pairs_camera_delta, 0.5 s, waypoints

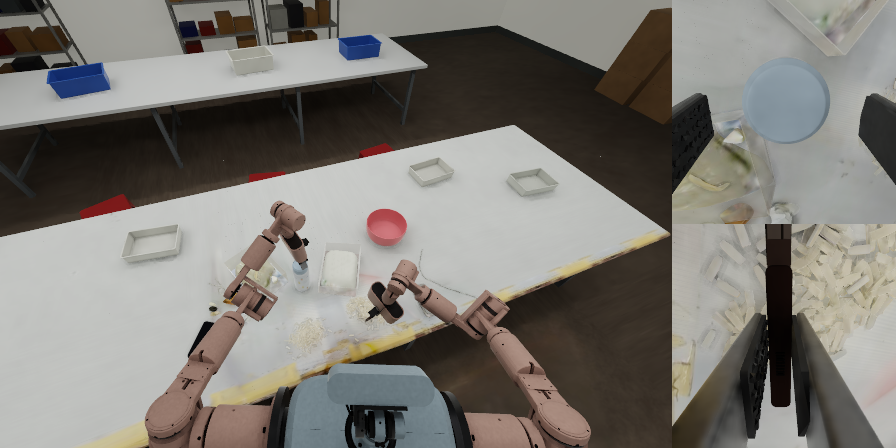R 173 364 1182, -6 50 86, -58 -72 38, 11. L -152 144 1168, 10 59 80, 55 64 -53, 81. Camera 1206, 2 -65 -76

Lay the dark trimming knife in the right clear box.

R: position x=-56 y=-185 z=+35 rotation rx=+21.4 ry=+5.5 rz=+23.1 grip=-5 | L: position x=+0 y=+0 z=+0 grip=+1
